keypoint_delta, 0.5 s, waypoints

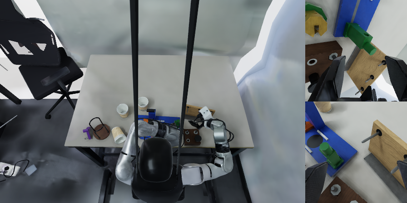R 227 912 438, -53 58 62, 77 2 64, 82. L 106 924 377, 15 75 64, -29 -59 76, 51. Camera 1061, -1 86 51, 100 2 0

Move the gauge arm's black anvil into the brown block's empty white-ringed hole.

R500500500500500500500500500 L459583521405408526360455556
